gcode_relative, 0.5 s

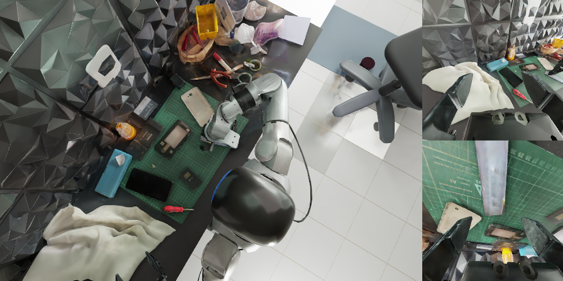R 206 -131 39, 23 6 -97, -22 97 1, 82. L 164 281 231, 89 -36 -26, -38 -93 0, 82. Camera 96 21 921, 10 -16 -98, -86 -52 0

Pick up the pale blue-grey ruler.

T1 G91 G1 X0.2 Y-0.2 Z0.2 A0.2 B-0.2 C-0.3 S82.2
